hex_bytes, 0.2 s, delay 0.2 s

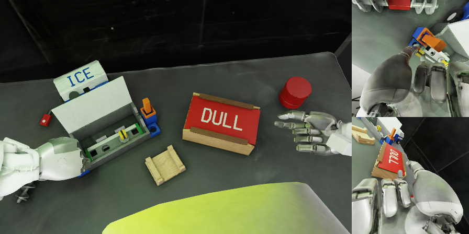R 269 651 312, -96 4 26, -2 -100 8, 26, tips -47 -76 198, -44 -110 197, -25 -78 96, -5 -80 91, 14 -87 81. L -266 706 216, -17 91 39, 92 0 40, 15, tips -44 82 193, -43 106 193, -26 76 99, -5 79 94, 13 84 83. Camera 784, 0 90 44, 100 0 0

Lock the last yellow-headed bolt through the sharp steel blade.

800800800800800800B6580080080080080080080080080080080080080080080082B84B7CF89C77F7F1FFF800800800800800800800800800800800800800800800
